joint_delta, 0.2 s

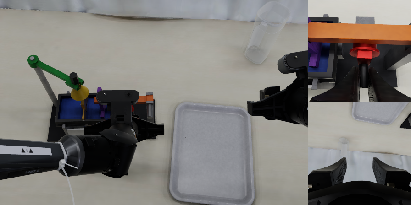R joints -5 62 -48 0 38 -1, 302 -245 256, 66 13 -74, -19 98 0, 49. L joints -59 107 -57 60 42 -109, 305 43 96, 64 6 -77, 9 -100 0, 10. Camera -15 -45 743, 50 4 -86, 8 -100 0

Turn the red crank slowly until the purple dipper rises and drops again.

L499501498505501495514
